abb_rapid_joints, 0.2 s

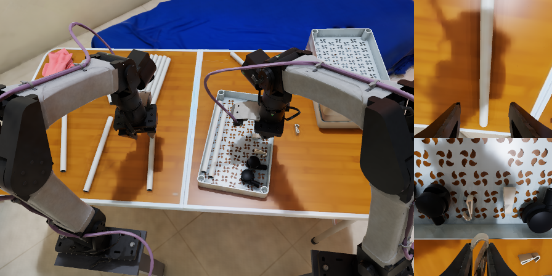R joints 36 116 91 -65 -1 -48, 308 -81 93, -1 1 -100, 99 -10 -1, 12. L joints -14 95 65 -62 0 -24, 272 245 99, -2 0 -100, 18 -98 -1, 40. Camera -78 0 731, 49 10 -87, 11 -99 -5
T_ROB_R: MoveAbsJ [36.1,116.3,91.0,-64.8,-0.7,-47.9], vmax, fine, tool0;
T_ROB_R: g_MoveTo 11.5;
T_ROB_L: MoveAbsJ [-13.8,94.7,65.2,-61.5,0.1,-24.0], vmax, fine, tool0;
T_ROB_L: g_MoveTo 40.3;

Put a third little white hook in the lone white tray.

T_ROB_R: MoveAbsJ [36.2,116.9,89.9,-63.1,-0.2,-47.9], vmax, fine, tool0;
T_ROB_R: g_MoveTo 0.0;
T_ROB_L: g_MoveTo 40.1;
